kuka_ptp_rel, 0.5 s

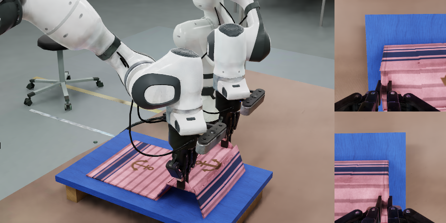R joints 21 9 28 -127 -6 135 47, 356 -118 174, 0 -1 -100, 10 -99 1, 11. L joints -28 3 -23 -134 2 136 -57, 330 142 173, -1 1 -100, 10 -99 -1, 11. Camera 1003 -1040 892, -55 72 -42, 80 60 0

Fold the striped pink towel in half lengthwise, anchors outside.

R: PTP_REL {A1 2.08, A2 1.50, A3 0.46, A4 -5.89, A5 -2.15, A6 7.05, A7 4.64}
R: GRIP(0.0)
L: PTP_REL {A1 -2.20, A2 2.92, A3 -1.24, A4 -4.54, A5 2.46, A6 7.08, A7 -5.55}
L: GRIP(0.0)
